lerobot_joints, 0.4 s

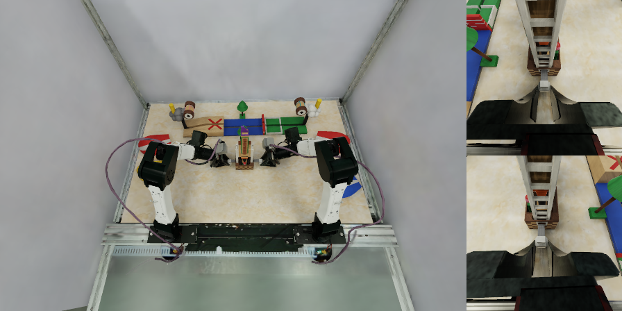R joints 13 114 59 -11 -62 -63, 341 -89 26, -1 91 -41, 100 0 -1, 25. L joints -15 114 58 -4 61 57, 340 78 26, 1 -91 -41, -100 -1 1, 24. Camera -156 12 972, 49 4 -87, 1 -100 -4
{"right_j1.pos": 12.7, "right_j2.pos": 113.8, "right_j3.pos": 59.1, "right_j4.pos": -10.7, "right_j5.pos": -62.3, "right_j6.pos": -63.3, "right_grip.pos": 27, "left_j1.pos": -15.2, "left_j2.pos": 113.8, "left_j3.pos": 57.6, "left_j4.pos": -4.4, "left_j5.pos": 61.2, "left_j6.pos": 56.9, "left_grip.pos": 27}

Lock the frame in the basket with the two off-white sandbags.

{"right_j1.pos": 13.0, "right_j2.pos": 113.8, "right_j3.pos": 59.0, "right_j4.pos": -9.9, "right_j5.pos": -62.2, "right_j6.pos": -63.0, "right_grip.pos": 0, "left_j1.pos": -15.2, "left_j2.pos": 113.8, "left_j3.pos": 57.6, "left_j4.pos": -4.4, "left_j5.pos": 61.2, "left_j6.pos": 56.9, "left_grip.pos": 0}
